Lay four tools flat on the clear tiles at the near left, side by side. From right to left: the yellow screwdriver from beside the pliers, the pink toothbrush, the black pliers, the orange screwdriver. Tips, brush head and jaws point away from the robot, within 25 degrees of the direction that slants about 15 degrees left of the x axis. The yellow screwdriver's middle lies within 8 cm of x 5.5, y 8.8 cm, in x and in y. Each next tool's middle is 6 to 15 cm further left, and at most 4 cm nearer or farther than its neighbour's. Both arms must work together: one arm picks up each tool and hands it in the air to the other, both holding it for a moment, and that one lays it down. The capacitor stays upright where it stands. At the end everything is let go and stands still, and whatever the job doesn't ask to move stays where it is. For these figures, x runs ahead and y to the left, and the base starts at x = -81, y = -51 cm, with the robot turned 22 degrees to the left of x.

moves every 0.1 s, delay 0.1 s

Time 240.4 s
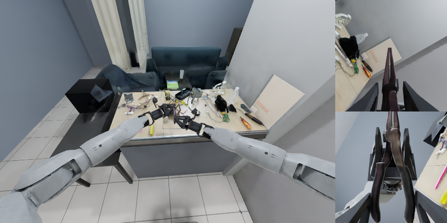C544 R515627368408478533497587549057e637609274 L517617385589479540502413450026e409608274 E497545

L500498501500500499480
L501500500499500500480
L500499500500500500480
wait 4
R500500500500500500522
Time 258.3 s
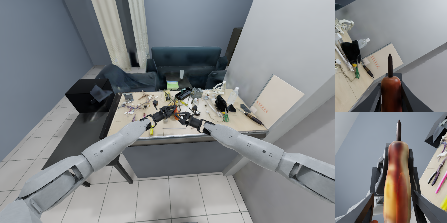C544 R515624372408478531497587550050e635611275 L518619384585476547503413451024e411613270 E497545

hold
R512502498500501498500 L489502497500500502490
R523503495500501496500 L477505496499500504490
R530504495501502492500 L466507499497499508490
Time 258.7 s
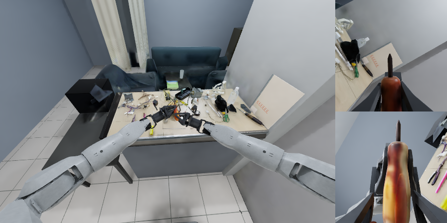C544 R515624371407478531497587550050e636611274 L517618383586477546503413451024e409612270 E497545

R535505499501504488500 L458510505496498512490
R526502500501503491500 L467507506497498510490
R521497499502503491500 L469500508498498509490e485489493
R520497500502503488500 L467502509497498512490e485488494
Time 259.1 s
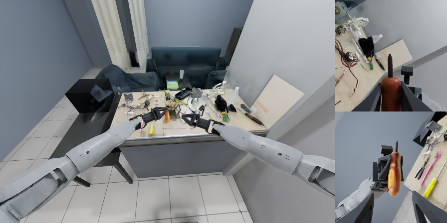C544 R527626370407490535510586550050e645605270 L503623384587491549516412455024e401607266 E497545

R520495499502503488500 L467504508497498512490
R526495502502503487500e518485489 L464506508497498513490
R528497503502504486500e518486488 L460506511496498514490
R525497501502504488500 L461504511497498513490
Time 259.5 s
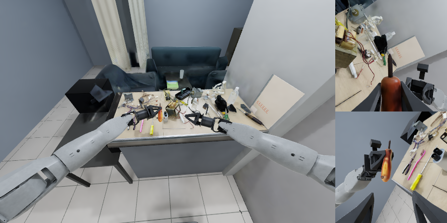C544 R533625370408505539526581552050e651600267 L492626387587507550530414460024e396603265 E497545

R523500499502503488500 L462501512497497513490
R523501499502503487500 L462503511497497513490
R523497501502503487500 L463504510496498513490e493490498
R524494501502503487500 L462504511496498513490e494492499
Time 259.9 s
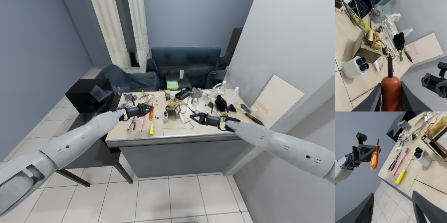C544 R541626370412520543542575552050e656595263 L478628391582525551546419465024e391597264 E497545

R525494502502504487500 L462505511496497513490
R524495501502504488500 L464507509496497512490
R524496501502503487500 L463505510497498513490
R524496501502503487500 L461503511497498514490
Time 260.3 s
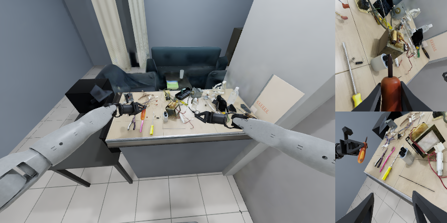C544 R550625371419533548557565551050e661589261 L465631394575542551561426471024e389593264 E497545

R523495501503503487500 L462502512497497513490
R524496501503503487500 L462501512497497513490
R524497500502503487500 L462503511496498513490
R523497500501504488500 L464504510496498513490
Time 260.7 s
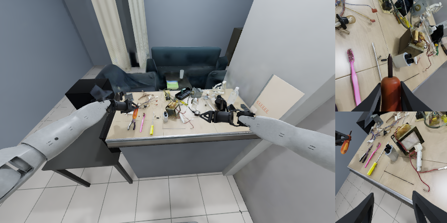C544 R558625371428546552569552550050e664584259 L451634397565557550574437476024e388589266 E497545

R524495501502504487500e507492492 L463503511497497513490
R524496501502503487500e506493492 L463503511497498513490
R522498500502503488500 L466502511497498512490e500481511
R524501498501504487500 L466508511497497513490e501481512
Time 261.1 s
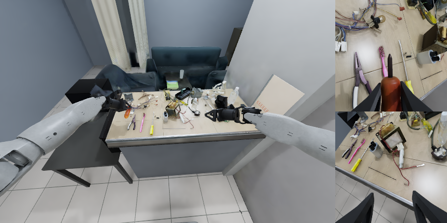C544 R566624372439556557579538548050e667581256 L436637401552571548585451481024e388585269 E497545

R526498499502504485500 L467509512497497515490
R522495500502503488500 L474505511497498512490
R522494501502503489500 L481514509497498512490
R523495501502503488500 L485525506496498513490
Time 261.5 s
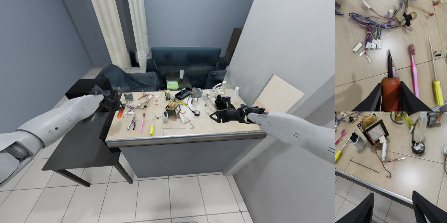C544 R575625371453565560587522544050e669578255 L422642404536581546593466487024e389580273 E497545

R521495501502503488500 L488529504496499513490e510495514
R517496501502503490500 L491531503496499511490e511496515
R513497500501502492500 L489524506497498511490
R512498499501501494500 L490515510499498510490
